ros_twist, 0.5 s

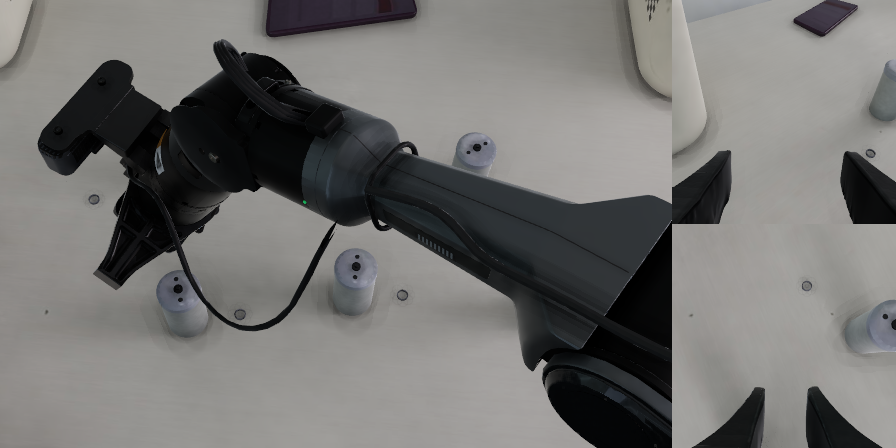R 320 117 104, 22 38 -90, 86 -50 0, 24. L 388 317 101, 65 -64 -41, -70 -71 0, 61. Camera -2 -6 701, 46 -3 -89, -1 -100 3

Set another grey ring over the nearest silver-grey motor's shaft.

right_twist: {linear: {x: 0.086, y: 0.109, z: -0.012}, angular: {x: 0.10, y: -0.13, z: -1.01}}
right_gripper: {position: 0.025}
left_twist: {linear: {x: 0.000, y: 0.000, z: 0.000}, angular: {x: 0.00, y: 0.00, z: 0.00}}
left_gripper: {position: 0.062}
